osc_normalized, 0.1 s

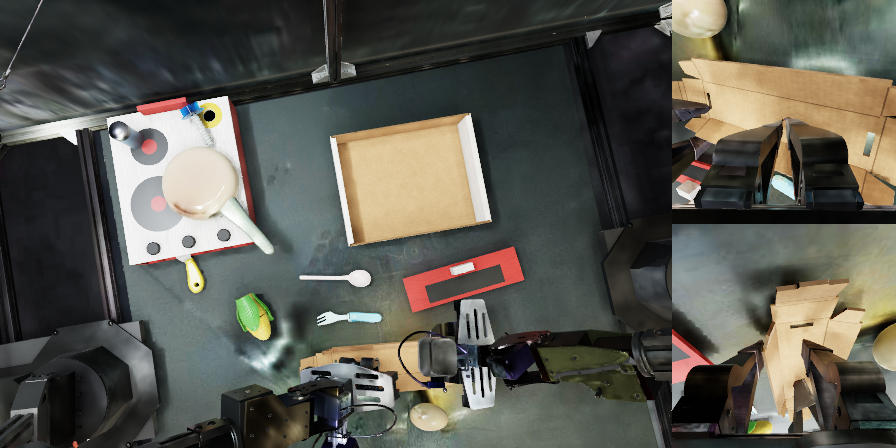R -43 -73 22, -4 49 -87, -98 15 13, 28. L -52 25 16, -5 -50 -86, 9 86 -50, 0. Camera 131 54 767, 7 -2 -100, -19 -98 0

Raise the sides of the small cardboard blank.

[0.028, -0.004, -0.023, -0.004, -0.049, -0.007, 0.88, -0.003, 0.000, 0.000, 0.000, 0.000, 0.000, 1.00]
